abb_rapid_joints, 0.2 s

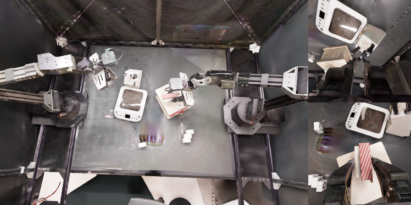R joints -14 -11 36 32 31 -48, 43 -70 163, -13 64 -76, 98 21 1, 36. L joints 16 -33 36 4 56 -7, 104 189 238, 18 -47 -86, 94 34 1, 8. Camera -236 -2 996, 28 1 -96, 4 -100 0
T_ROB_R: MoveAbsJ [-13.9,-11.0,36.4,31.8,31.2,-48.5], vmax, fine, tool0;
T_ROB_R: g_MoveTo 35.8;
T_ROB_L: MoveAbsJ [16.3,-33.0,35.9,3.8,55.8,-6.6], vmax, fine, tool0;
T_ROB_L: g_MoveTo 7.6;

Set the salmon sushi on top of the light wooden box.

T_ROB_R: MoveAbsJ [-17.7,-12.9,39.2,34.3,33.0,-52.6], vmax, fine, tool0;
T_ROB_R: g_MoveTo 20.5;
T_ROB_L: g_MoveTo 7.4;
